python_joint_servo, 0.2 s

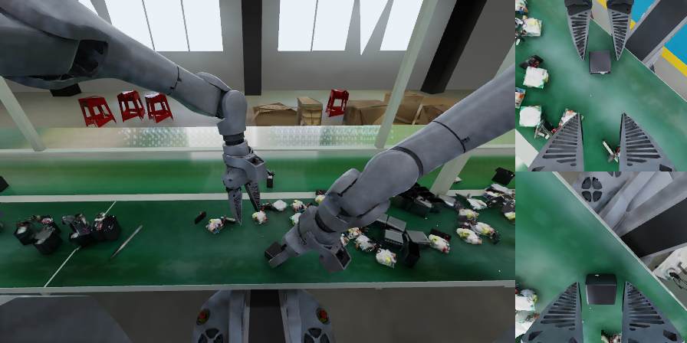R joints 32 -40 -149 -136 -65 10 32, 143 -49 32, 31 31 -90, -71 70 0, 74. L joints -27 19 135 -79 -38 -8 -61, 246 52 96, -13 -12 -98, -69 72 0, 68. Base. Camera -236 22 570, 84 0 -55, 0 -100 0
right.servo_j([0.567, -0.702, -2.600, -2.365, -1.139, 0.172, 0.562])
right.gripper.move(0.074)
left.servo_j([-0.473, 0.338, 2.358, -1.385, -0.672, -0.136, -1.063])
left.gripper.move(0.068)
base.move(0.000, 0.000, 0.000)

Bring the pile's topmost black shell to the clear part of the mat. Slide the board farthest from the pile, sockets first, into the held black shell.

right.servo_j([0.676, -0.767, -2.634, -2.447, -1.116, 0.221, 0.559])
right.gripper.move(0.075)
base.move(0.000, 0.000, -0.001)
